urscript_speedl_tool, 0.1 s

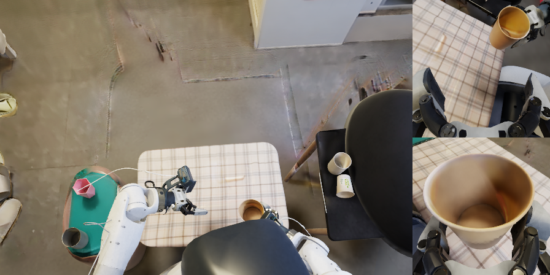R 159 1230 246, -72 33 62, 63 -8 77, 89. L -21 1151 284, 89 43 16, 33 -35 -88, 115. Camera 1375, -1 91 41, 100 1 0

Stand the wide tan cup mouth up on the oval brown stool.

speedl(in_tool([0.064, -0.050, 0.123, 0.47, -0.03, -0.14]), a=5) # right
rq_move(78) # right
speedl(in_tool([0.002, 0.027, 0.008, 0.09, -0.23, 0.41]), a=5) # left
rq_move(20) # left
